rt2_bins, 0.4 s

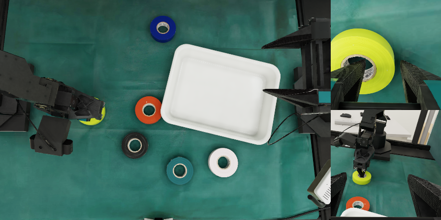R -4 -181 295, -2 100 -3, 99 2 10, 67. L -32 211 17, 0 0 -100, 15 99 0, 37. Camera -137 3 676, 16 -3 -99, 1 -100 3

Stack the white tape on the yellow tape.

0 128 128 128 128 128 128 0 123 113 169 124 138 141 91
